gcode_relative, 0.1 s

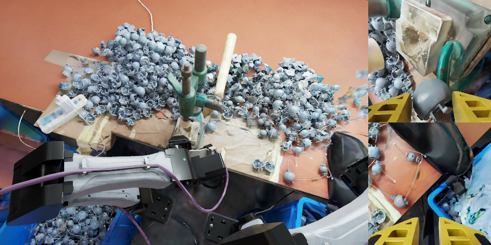R 180 -358 208, 29 -29 -91, -71 -71 0, 13. L 185 91 89, 66 31 -69, -62 -28 -73, 33. Camera -35 1 702, 44 14 -88, 31 -95 0

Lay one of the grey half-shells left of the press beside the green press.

T1 G91 G1 X0.0 Y0.0 Z0.0 A0.0 B0.0 C0.0 S12.8
T2 G91 G1 X0.6 Y-6.5 Z-0.9 A3.1 B1.5 C-2.4 S29.5
